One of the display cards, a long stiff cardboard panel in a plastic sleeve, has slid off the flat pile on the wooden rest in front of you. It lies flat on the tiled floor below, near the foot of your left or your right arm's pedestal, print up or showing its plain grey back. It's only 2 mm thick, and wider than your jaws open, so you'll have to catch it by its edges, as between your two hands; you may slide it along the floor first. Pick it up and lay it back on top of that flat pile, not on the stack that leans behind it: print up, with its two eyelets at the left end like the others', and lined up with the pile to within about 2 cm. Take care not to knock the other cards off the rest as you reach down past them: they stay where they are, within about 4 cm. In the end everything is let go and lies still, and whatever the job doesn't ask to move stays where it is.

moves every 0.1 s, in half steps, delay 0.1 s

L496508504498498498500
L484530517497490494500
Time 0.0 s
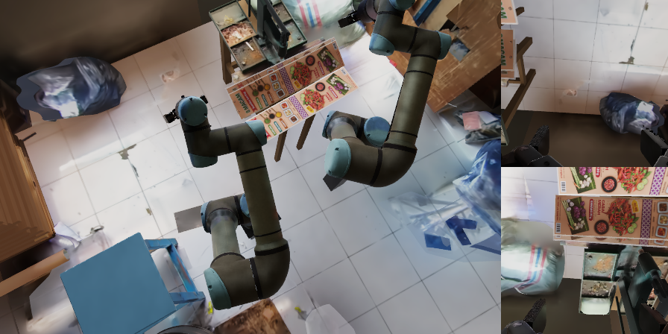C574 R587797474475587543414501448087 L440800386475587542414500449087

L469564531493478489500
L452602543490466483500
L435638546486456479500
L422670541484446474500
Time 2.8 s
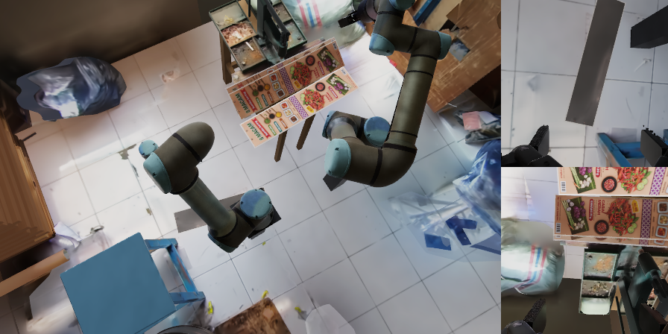C574 R587797474475587543414501448087 L406939357514598486553480417087

L433648483501442510500
L437668470501436510500
L446682457501432510500
L459694444501428508500
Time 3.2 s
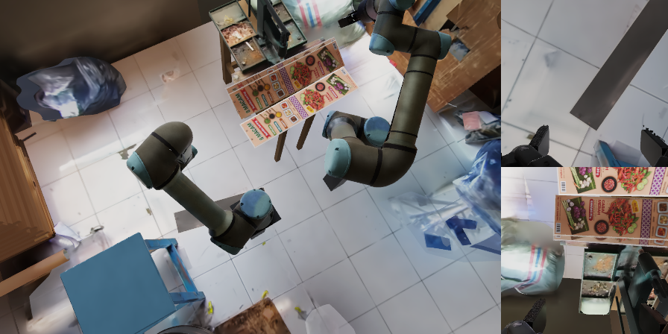C574 R587797474475587543414501448087 L393970353512599492584486448087

L477698429501428508500
L494698419501428508500
L512690415501432508500
L531678413501436506500
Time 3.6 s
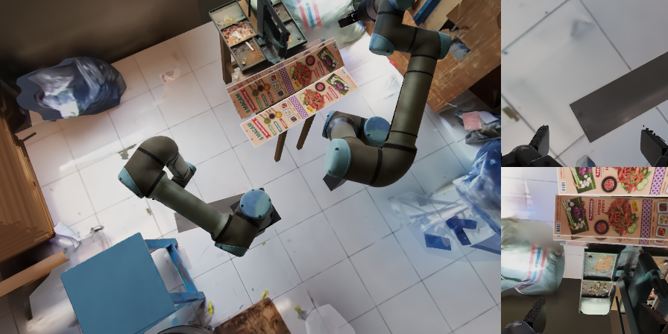C574 R587797474475587543414501448087 L390999339509600498599491490087

L542660416502442504500
L550638423502448504500
L548610436502458504500
L543580452502468504500
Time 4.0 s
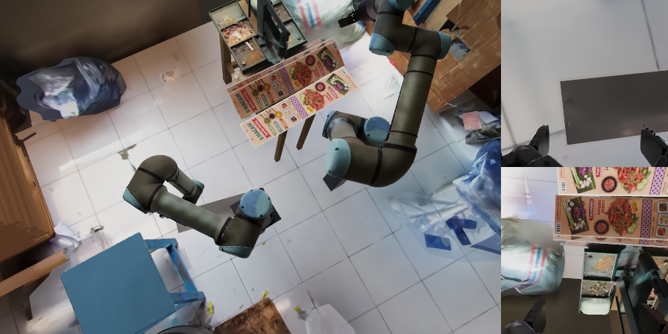C574 R587797474475587543414501448087 L399999325506600502597494523087

L527548471502482502500
L513522487500492500500
L502506496
hold
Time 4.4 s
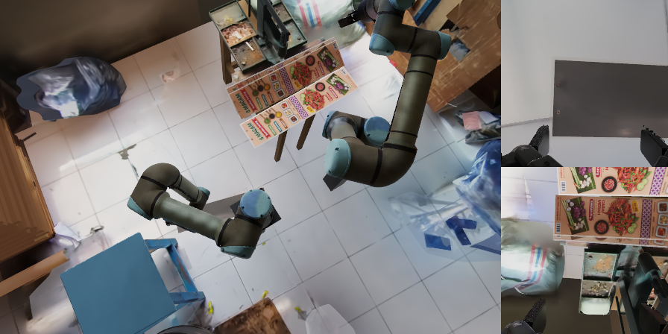C574 R587797474475587543414501448087 L402999321505600502595495531087

hold
hold
L494516503
L487554511
L478598518
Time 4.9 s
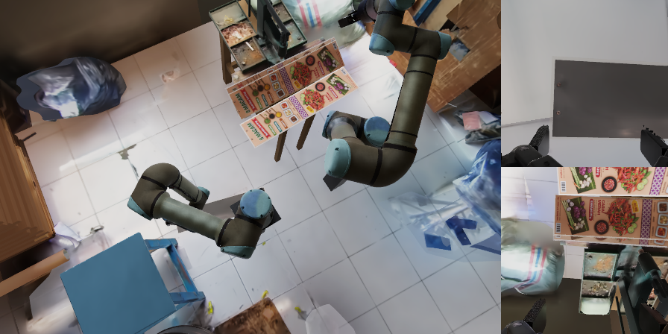C574 R587797474475587543414501448087 L401999322505600502595495531087

L478622522
L482616518
L493582513
L499540506
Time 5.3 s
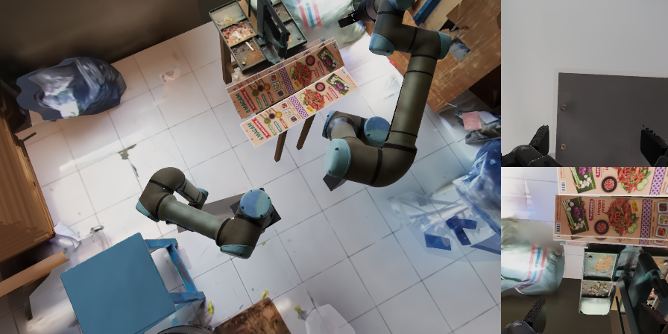C574 R587797474475587543414501448087 L397999325505600502595495531087

L502510502
hold
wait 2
R492514497496498500500
R473554489486490501500
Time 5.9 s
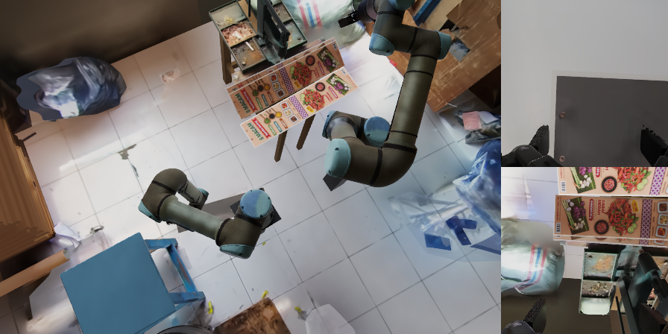C574 R586797474475587543415501448087 L397999326505600502595495531087

R442614474472478501500
R415670447458466500500
R394712409446456497500
R387738362437450492500
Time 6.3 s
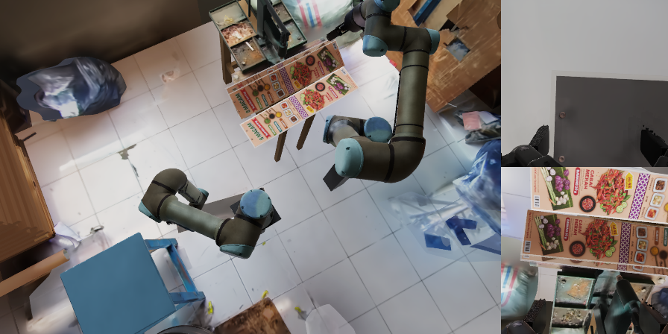C574 R575819467470593521423490437087 L397999326505600502595495531087

R428658396458466494500
R439660363455462488500
R452674316449454483500
R458654333453458483500
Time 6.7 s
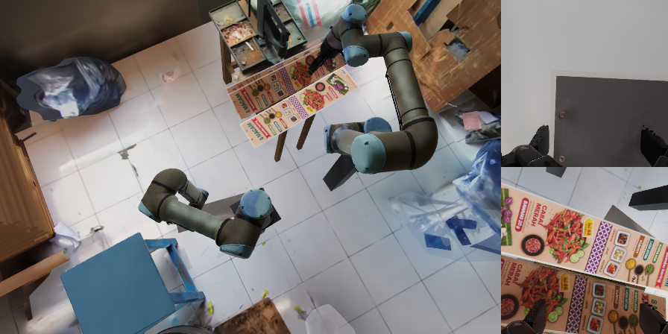C574 R559858438478595477444469424087 L397999326505600502595495531087

R490634320458460482500
R521630291454454475500
R520614313460460478500
R547586330464462476500
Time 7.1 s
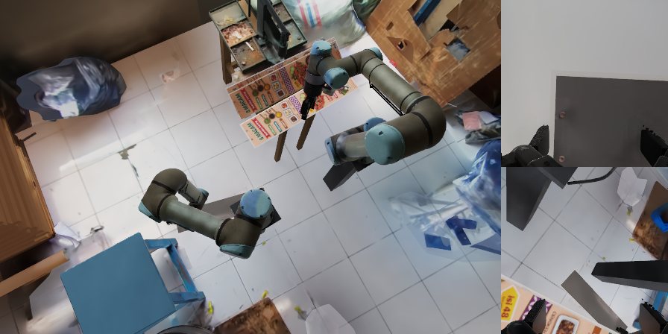C574 R560882402501586448460453421087 L397999326505600502595495531087

R569574330466462475500
R601582293459452468500
R593550348471464473500
R565526408482476482500
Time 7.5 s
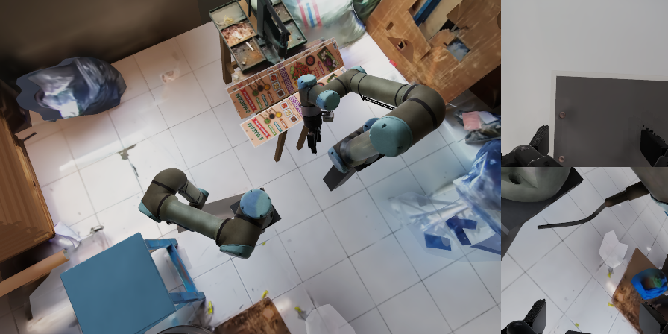C574 R574894373528571436470443424087 L397999326505600502595495531087

R530510461493490491500
R507502491
hold
hold
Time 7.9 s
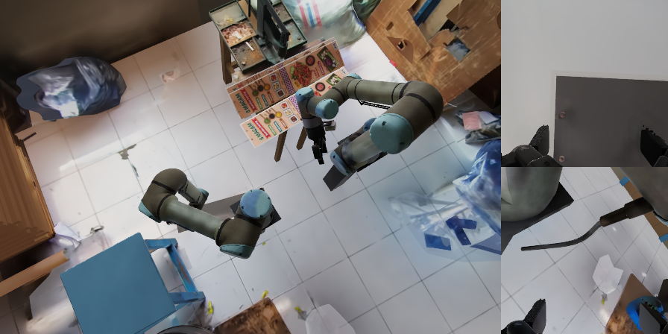C574 R578895368534568435471442424087 L397999326505600502595495531087

hold
R502502500500496502500
R504510502500490502500
R505520507502478502500
R507530509504466502500
R507540515504454504500
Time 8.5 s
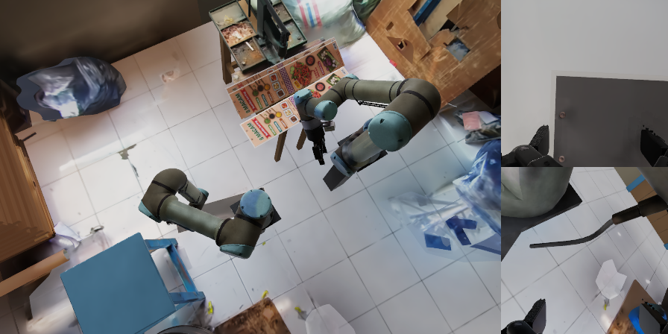C574 R579898369540569440481442421087 L397999326505600502595495531087

R506550517503444506500
R504562519503436506500
R500572518505426507500
R494582516505418507500
